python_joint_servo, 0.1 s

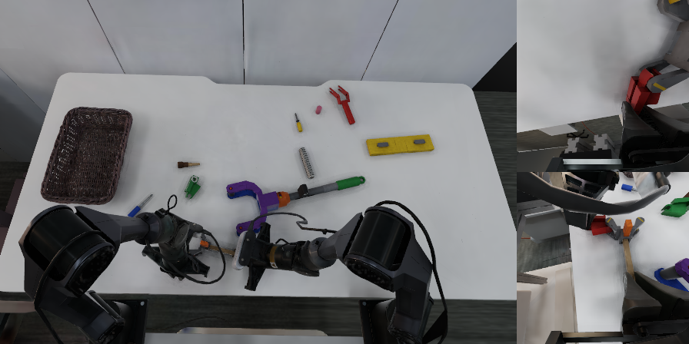R joints 59 118 -32 -15 -36 -2, 152 42 24, 17 68 -71, 97 -25 -1, 9. L joints -38 103 -29 -10 36 -11, 105 193 24, -27 8 -96, -31 -95 1, 13. Camera -9 15 903, 41 -3 -91, -1 -100 3
right.servo_j([1.038, 2.056, -0.552, -0.255, -0.622, -0.030])
right.gripper.move(0.009)
left.servo_j([-0.663, 1.790, -0.504, -0.175, 0.624, -0.186])
left.gripper.move(0.013)

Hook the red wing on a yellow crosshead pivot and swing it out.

right.servo_j([1.030, 2.056, -0.553, -0.262, -0.626, -0.026])
right.gripper.move(0.000)
left.servo_j([-0.671, 1.790, -0.502, -0.168, 0.624, -0.201])
left.gripper.move(0.024)
